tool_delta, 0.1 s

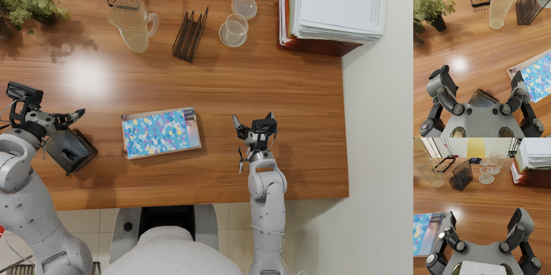R 273 731 151, -10 26 96, 99 1 10, 121. L -317 723 162, 25 58 77, 96 -4 -29, 121. Camera 921, 16 98 9, 99 -16 0

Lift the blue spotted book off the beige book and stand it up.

R499495501502497501490 L498505501499498498489
